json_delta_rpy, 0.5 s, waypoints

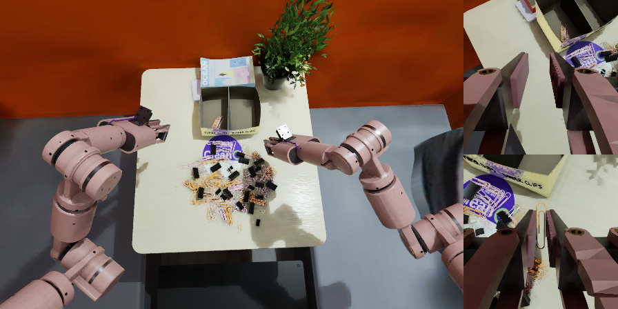R 539 -111 102, 46 27 -85, 44 -90 -5, 9. L 545 173 209, 48 -27 -83, -48 -88 1, 20. Camera 207 23 943, 33 -3 -94, -3 -100 2

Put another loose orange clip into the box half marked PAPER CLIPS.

{"right": {"position": {"x": 92.4, "y": 96.9, "z": 20.8}, "rotation": {"roll": 5.7, "pitch": -11.7, "yaw": 3.7}, "grip": 0.09}, "left": {"rotation": {"roll": 0.0, "pitch": 0.0, "yaw": 0.1}, "grip": 0.27}}
